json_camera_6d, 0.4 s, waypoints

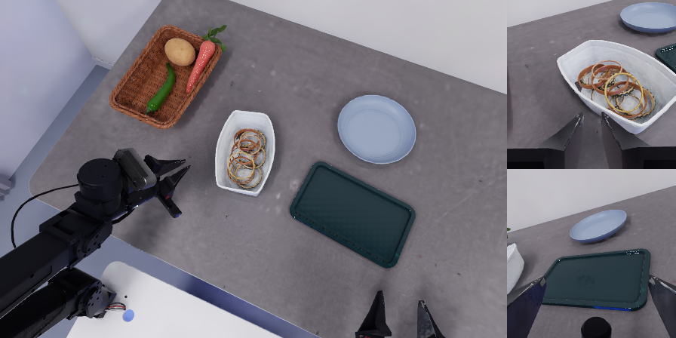R 264 240 599, 13 -84 53, 93 28 23, 88. L -148 -5 700, 68 -42 61, 64 73 -21, 15. Camera 784, 0 -36 -93
{"right": {"position": [0.264, 0.240, 0.599], "rotation": [0.340, -0.461, -0.819, 0.931, 0.285, 0.227], "gripper": 0.088}, "left": {"position": [-0.148, -0.005, 0.700], "rotation": [0.359, -0.535, -0.765, 0.644, 0.735, -0.212], "gripper": 0.015}}

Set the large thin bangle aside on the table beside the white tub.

{"right": {"position": [0.264, 0.240, 0.599], "rotation": [0.340, -0.461, -0.819, 0.931, 0.285, 0.227], "gripper": 0.088}, "left": {"position": [-0.090, -0.037, 0.737], "rotation": [0.722, -0.286, -0.629, 0.297, 0.951, -0.092], "gripper": 0.015}}
